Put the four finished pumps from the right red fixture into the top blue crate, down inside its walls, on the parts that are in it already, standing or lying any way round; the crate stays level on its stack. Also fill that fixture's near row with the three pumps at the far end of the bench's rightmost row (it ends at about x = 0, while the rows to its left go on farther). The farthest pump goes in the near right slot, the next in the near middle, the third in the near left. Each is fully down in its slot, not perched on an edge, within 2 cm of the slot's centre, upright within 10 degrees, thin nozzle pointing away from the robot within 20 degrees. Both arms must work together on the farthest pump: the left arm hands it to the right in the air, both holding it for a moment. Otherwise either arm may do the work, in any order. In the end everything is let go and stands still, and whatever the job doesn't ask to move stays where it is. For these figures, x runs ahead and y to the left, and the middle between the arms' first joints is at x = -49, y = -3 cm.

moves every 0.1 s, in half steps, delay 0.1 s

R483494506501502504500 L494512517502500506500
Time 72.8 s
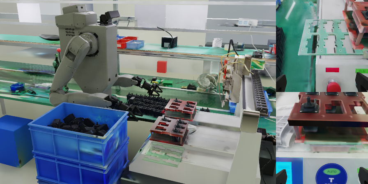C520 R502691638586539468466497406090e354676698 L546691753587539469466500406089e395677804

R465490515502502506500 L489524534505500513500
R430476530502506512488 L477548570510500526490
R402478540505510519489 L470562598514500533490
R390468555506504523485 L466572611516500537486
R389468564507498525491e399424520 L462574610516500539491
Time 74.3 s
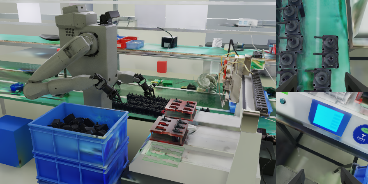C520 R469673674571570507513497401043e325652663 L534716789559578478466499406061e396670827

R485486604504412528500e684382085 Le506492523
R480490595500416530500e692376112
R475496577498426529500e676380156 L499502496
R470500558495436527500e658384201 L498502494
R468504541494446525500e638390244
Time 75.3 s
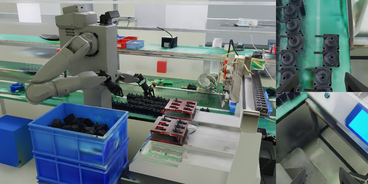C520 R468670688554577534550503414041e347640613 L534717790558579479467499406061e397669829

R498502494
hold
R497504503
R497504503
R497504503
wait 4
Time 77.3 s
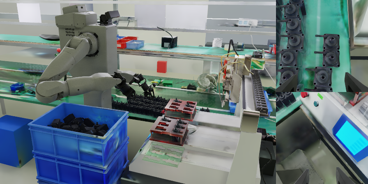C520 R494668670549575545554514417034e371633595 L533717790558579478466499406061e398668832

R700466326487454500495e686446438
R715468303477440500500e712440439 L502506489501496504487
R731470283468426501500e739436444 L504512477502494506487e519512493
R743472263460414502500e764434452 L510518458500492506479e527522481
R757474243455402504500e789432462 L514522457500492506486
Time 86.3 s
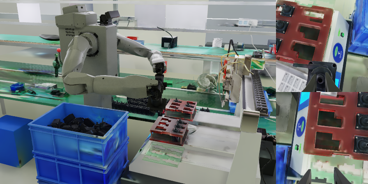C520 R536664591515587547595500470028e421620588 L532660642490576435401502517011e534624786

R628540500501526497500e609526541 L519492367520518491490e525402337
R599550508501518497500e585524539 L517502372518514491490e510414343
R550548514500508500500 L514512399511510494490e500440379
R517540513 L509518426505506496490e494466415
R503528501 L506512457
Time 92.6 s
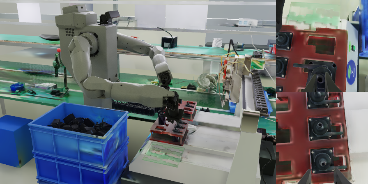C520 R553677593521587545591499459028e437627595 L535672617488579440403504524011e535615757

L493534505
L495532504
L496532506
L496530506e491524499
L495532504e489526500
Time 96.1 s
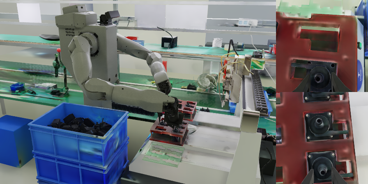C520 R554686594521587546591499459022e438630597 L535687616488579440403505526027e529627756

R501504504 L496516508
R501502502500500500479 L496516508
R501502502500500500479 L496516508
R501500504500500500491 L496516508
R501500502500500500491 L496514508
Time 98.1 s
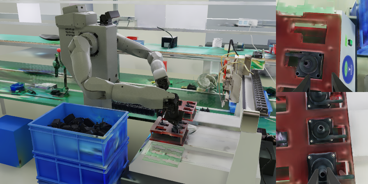C520 R554677595520587545591500460011e437627595 L533677624488575435403505523027e531628769

R495398493 L484462583474486510500
R490382489499498498491 L476478590474484512500
R453392477499492498491 L479478589474480510500
R422412467499486498491 L486474588475476507500
R386442457498482501491e406448454 L489480591481472505500
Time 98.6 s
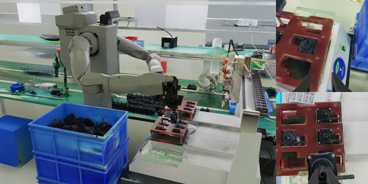C520 R547653595518586547594499466011e430618589 L528669644497558419400502506027e526638796

R374464453498480501491e394448456 L490488595487468505500
R363464452498478501491e387446461 L492494595491464505500
R361452453500476500491e386446468 L494496594493462505500
R358454450498476501491e386442474 L493498592495460504500
R359458452498478501491e386440480 L493502592499460503500
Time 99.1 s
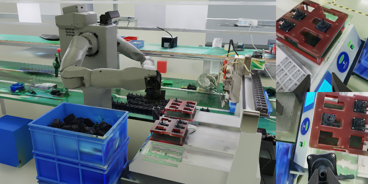C520 R518645586508586550599499485011e408607582 L528668666524553418404500472027e514647819

R357464454498478501491e387440488 L495502591499460503500
R356468455499476503491 L496500589499460503500e430534560
R354478456499476503491 L498502582499462503500e433534548
R359480454498478501491 L497504580499462503500e432532542
R358488456496478501491 L490504570499468503500
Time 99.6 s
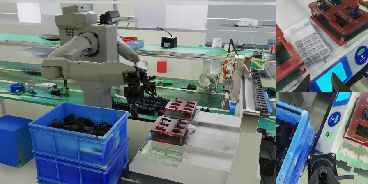C520 R486639578498586550600498507011e384594580 L528669687550553431419500441027e500654832

R358494456497478503491 L495504562499472503500
R357502459499478503491 L501498549499478503500
R357510459500476504491 L506492540498480501500e448526515
R374540463500480504491 L506492538497480499500e440534509
R382568469499480503491e452436520 L499500543498478501500e433536510
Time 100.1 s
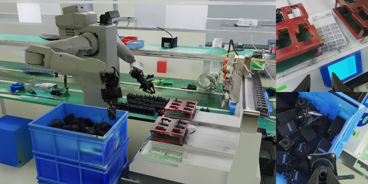C520 R458641569490587548596496527011e366580583 L529669700563553444434500425027e488659838

R421590482498490507491 L487510539500482504500
R466594489 L495504538499482503500
R494586502 L501496538497482499500e387558488
R501570504 L500496540497480499500e366564479
R502550499 L489508547500480504500e354562475
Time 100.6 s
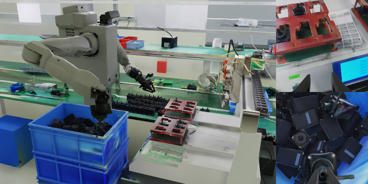C520 R447665568484587547595500531011e363579584 L528671709570554453445500417027e468668838

R499540496 L492508552500476504500e351556472
R499518496500500500519 L494508564499472503500e348546475
R499502496500500500519 L493512573500472504500e347536479
R499478496500500500515 L493516584500470504500e349526483
R499458496 L492518588500470504500e354516486
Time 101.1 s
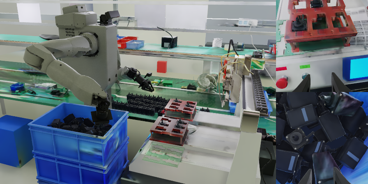C520 R448668567485586548595500531028e364580584 L528672719575555464457499410027e447674835

R511432500498502501500e495462504 L489524598500470506500e360502496
R523414504497506499500e497458503 L487528605500470506500e365492503
R557432528499512503500e513490495 L486532614503472508500e371480515
R578470544500516504500 L485536616503476508500e375470520
R598506558503518503500 L483540617503480508500e383460528
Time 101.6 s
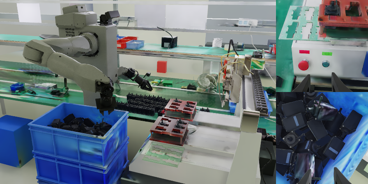C520 R460651570491588547598499522028e367580583 L526678738578558478473500404027e423673836

R610514568505516502500 L482542618502484510500e389452534
R621506562502516499500 L482546613502490510500e403444544
R628498559501518497500 L481548611503496509500e418436556
R629502561501520497500 L482550607503500509500e434428565
R634506563501522497500e593594504 L480550603503504509500e450424572
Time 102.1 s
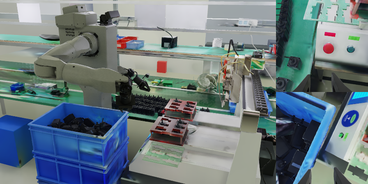C520 R488654586497587549600500504028e384601581 L522688762575565483479499402027e404661847

R639510566501522497500e603588509 L484550600504504511500e466422574
R644512566501522497500e611578512 L484554595502506512500e477424570
R646514566501524497500e615570517 L493560590505508513500
R648514567501524497500e619560522 L498564586506508515500
R646512566501522497500e619552527 L519578576508508521500
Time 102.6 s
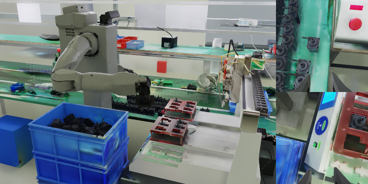C520 R515659597506587549599500487028e404616584 L519703782565573481473499404027e401648859

R643514564501522497500e617544529 L539586566508510523500
R641512563501522497500e615536534 L552580536506508517500
R635512561501520497500 L560566523505504507500
R630512559501520497500 L544548499
R626514558502520499500 L524536489
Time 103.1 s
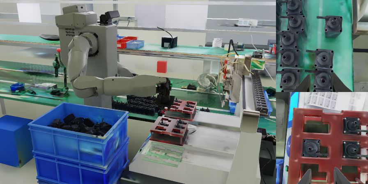C520 R547664611517587547594499467028e429626592 L527723793553583482469500405027e411648864

R600530553500514500500 L517522494
R577544548500510500500 L516512492
R541544532 L518508491
R514542514 L517508489e523504504
R500530500 L512504491e522498507
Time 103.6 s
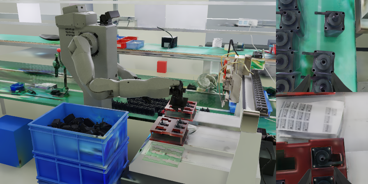C520 R564673621521587546592499460028e444631601 L528729792553583482469500405027e414650863

R499522498 L511496496
R500518500 L514492497
R501516502 L511492496
R499512503 L511492496
R498506501 L508496497
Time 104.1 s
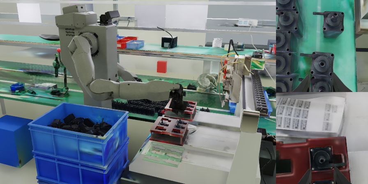C520 R564677621521587545591499459028e444632602 L528729791553583482468500405027e416650864

L504496499
hold
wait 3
R503516501 L507516495
R505534507 L516532490
R504544511500500500495 L517540489500502500495
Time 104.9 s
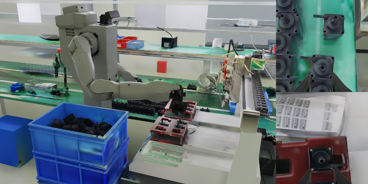C520 R565679620522587545591498459028e445633602 L530731791553583482468499405027e417651863

R502546518501498502495 L518534491500502500495
R501534515 L511526496
R503520508 L507518495
R501508504 L500510496
L498506494
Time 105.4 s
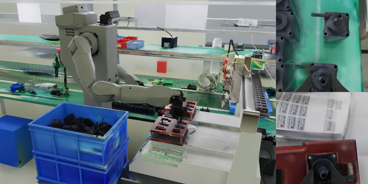C520 R565687623520587545592499460023e445636605 L533737790553583482468500405022e421654861

R503500501502500499478 L496504495500500500478
R503500501502500499478 L496502495500500500478
R501500502500502500490 L497502497500500500490
R501500502500500500490 L497504497500500500490
R500500500500500500490 L497502497500500500490
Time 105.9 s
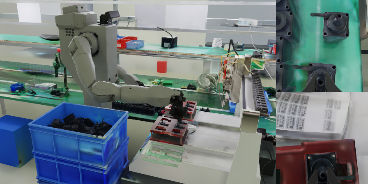C520 R565687623521587545591499459011e446636605 L533737790554582482468500405011e421655861

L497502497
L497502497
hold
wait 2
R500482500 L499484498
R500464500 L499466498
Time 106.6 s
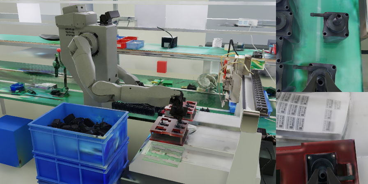C520 R565687623521587545591499459011e446635604 L533737790554582482468500405011e420654861

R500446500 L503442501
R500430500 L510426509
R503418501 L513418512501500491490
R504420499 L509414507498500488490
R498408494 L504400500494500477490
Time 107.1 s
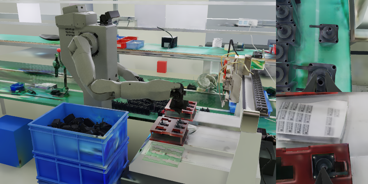C520 R565673624520587545592500460000e445631601 L532721788555581480467499406011e417651863

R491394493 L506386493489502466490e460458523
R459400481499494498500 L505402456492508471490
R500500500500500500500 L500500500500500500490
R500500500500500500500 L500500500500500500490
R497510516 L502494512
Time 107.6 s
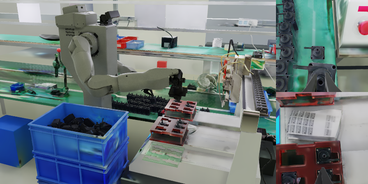C520 R563659621521587544591499459000e444625597 L532709785565572475466498406011e413647866

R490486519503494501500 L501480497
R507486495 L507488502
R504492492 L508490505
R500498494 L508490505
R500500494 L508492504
